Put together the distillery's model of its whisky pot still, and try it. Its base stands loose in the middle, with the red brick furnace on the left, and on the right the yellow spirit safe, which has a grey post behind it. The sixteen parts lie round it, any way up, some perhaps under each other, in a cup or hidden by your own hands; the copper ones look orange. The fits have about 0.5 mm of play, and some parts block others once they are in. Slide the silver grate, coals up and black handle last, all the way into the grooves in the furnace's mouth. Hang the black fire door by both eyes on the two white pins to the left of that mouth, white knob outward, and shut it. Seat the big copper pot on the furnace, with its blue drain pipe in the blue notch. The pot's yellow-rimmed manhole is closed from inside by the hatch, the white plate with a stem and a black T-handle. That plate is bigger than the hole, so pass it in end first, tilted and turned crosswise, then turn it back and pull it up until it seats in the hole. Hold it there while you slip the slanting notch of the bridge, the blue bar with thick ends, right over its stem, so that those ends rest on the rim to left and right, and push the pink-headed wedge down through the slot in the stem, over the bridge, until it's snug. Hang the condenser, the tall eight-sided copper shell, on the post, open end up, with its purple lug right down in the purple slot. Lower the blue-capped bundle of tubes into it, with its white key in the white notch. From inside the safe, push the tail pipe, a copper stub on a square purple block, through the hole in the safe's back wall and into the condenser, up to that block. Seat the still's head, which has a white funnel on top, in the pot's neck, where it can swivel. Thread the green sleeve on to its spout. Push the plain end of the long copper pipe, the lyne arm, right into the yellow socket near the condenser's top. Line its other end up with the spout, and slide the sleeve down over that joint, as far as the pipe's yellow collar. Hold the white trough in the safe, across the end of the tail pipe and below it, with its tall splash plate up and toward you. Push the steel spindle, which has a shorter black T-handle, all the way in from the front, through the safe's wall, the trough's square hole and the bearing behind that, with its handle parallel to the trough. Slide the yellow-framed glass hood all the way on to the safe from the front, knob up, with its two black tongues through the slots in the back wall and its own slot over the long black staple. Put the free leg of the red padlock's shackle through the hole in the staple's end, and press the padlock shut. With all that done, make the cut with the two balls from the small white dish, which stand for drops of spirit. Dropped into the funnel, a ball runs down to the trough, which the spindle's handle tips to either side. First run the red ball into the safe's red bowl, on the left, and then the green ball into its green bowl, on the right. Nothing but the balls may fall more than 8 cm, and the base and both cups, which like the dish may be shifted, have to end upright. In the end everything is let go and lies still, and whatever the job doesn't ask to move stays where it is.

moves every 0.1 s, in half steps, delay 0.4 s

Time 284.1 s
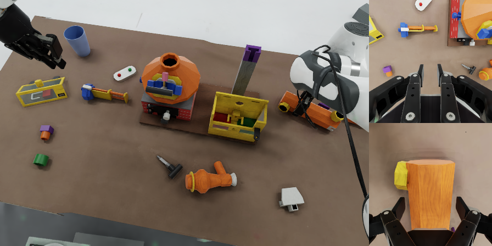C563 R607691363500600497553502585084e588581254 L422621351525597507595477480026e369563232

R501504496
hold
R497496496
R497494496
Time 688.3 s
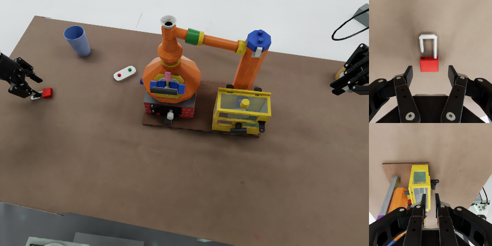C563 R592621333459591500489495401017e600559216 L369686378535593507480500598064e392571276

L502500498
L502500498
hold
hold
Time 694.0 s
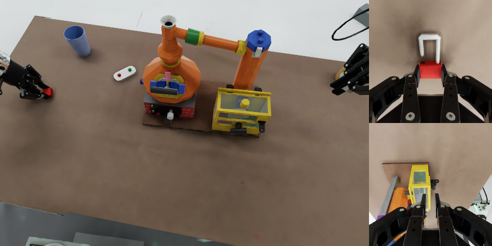C563 R592621333459591500489495401017e600559216 L373692378535593508478500597038e393572278

L504476497500502502490
L519458484501508504490
L531444470499512506490
L546442451497518509490
L556442437496520511490
L557448433496522511490
L560454430498522513490
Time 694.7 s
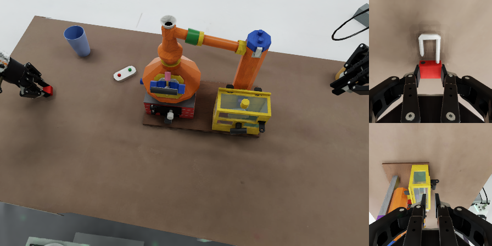C563 R592621333459591500489495401017e600559216 L374689378535593509479499598038e393570276

L562458430498524513490
L565462431500526512490
L548472449500520510490
L550474452502522512490
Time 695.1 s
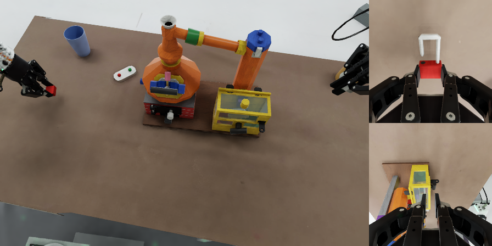C563 R592621333459591500489495401017e600559216 L383681372531595505488499599038e394566266

L552476452503524514490
L562474448503526514490
L549476458502522512490
L552476460504522511490
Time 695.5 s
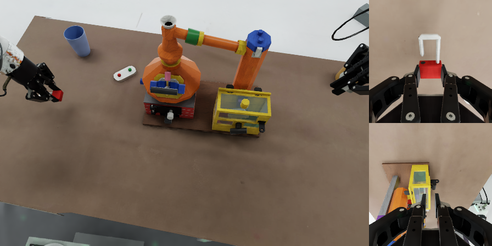C563 R592621333459591500489495401017e600559216 L393676363527596501499499600038e393562256

L553476458504526511490
L563476454504528513490
L550478462504524511490
L552478460504524511490
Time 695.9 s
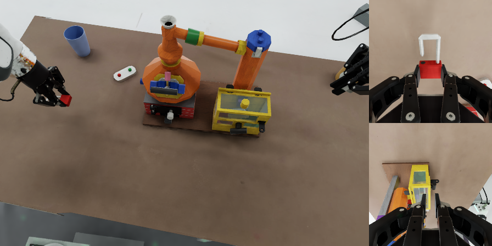C563 R592621333459591500489495401017e600559216 L403673357523597498511499599038e392560249

L552476460504526513490
L561476454503528514490
L548478463502522512490
L550478460502524512490
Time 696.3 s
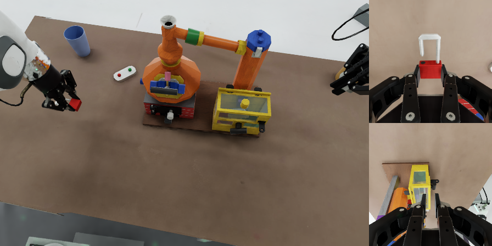C563 R592621333459591500489495401017e600559216 L413671351519598497524498597038e392559243

L551478458504528513490
L561476454505530515490
L544480464504524511490
L546480463506524511490
